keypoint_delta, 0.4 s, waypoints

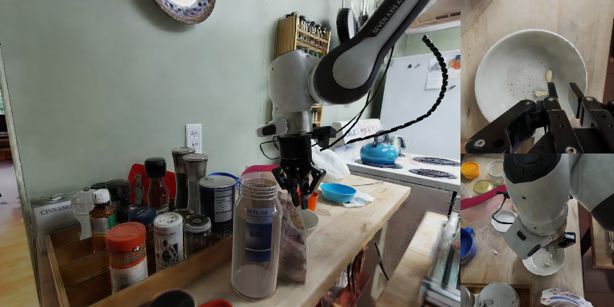R 174 222 506, 15 99 -8, 66 -16 -73, 19. Camera 315, 0 20 98, 100 -2 0

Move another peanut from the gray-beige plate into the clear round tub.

R491521497496500493491502500
